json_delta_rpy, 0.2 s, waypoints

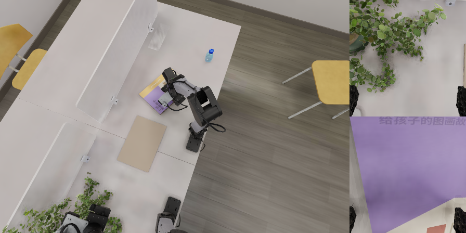R 211 -392 24, 15 -6 -99, 89 -42 16, 92. L 271 271 308, 46 0 -89, 0 -100 0, 94. Camera 47 9 1059, 10 -27 -96, -94 -35 0

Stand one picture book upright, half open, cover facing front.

{"right": {"position": {"x": -1.5, "y": -2.2, "z": -1.0}, "rotation": {"roll": -0.9, "pitch": 0.1, "yaw": 0.2}}, "left": {"position": {"x": -0.1, "y": -0.1, "z": 0.1}}}
